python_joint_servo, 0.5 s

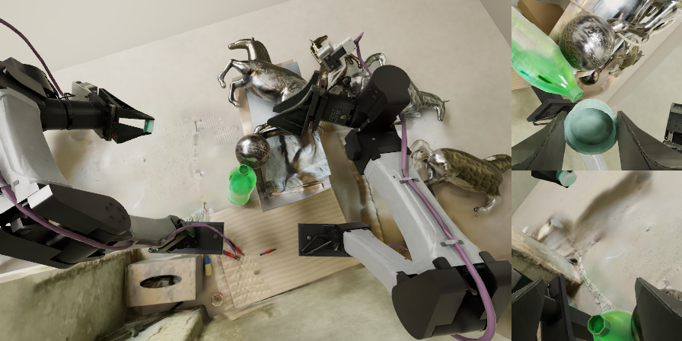R joints 8 74 47 20 -67 31, 285 -25 522, 25 97 -5, 75 -23 -62, 63. L joints 36 97 91 -88 39 -18, 276 284 477, 33 -54 -77, 71 -40 58, 34. Camera 73 10 962, 19 2 -98, 2 -100 -1
right.servo_j([0.143, 1.299, 0.817, 0.341, -1.173, 0.540])
right.gripper.move(0.063)
left.servo_j([0.625, 1.692, 1.596, -1.534, 0.687, -0.319])
left.gripper.move(0.034)

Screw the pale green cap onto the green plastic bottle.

right.servo_j([0.186, 1.377, 0.753, 0.609, -1.206, 0.785])
right.gripper.move(0.062)
left.servo_j([0.397, 1.664, 1.507, -1.502, 0.924, -0.561])
left.gripper.move(0.000)
